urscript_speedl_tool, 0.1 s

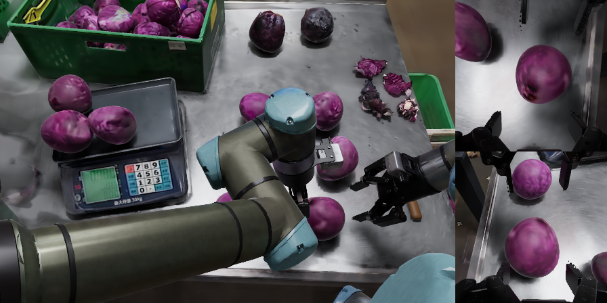R 264 725 341, -58 81 4, 7 0 100, 69. L 131 711 352, 17 98 2, 9 0 -100, 81. Camera 859, -3 83 56, 100 3 0

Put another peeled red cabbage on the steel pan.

speedl(in_tool([0.000, 0.000, 0.000, 0.00, 0.00, 0.00]), a=5) # right
rq_move(52) # right
speedl(in_tool([0.001, -0.004, 0.004, 0.00, 0.00, 0.00]), a=5) # left
rq_move(22) # left
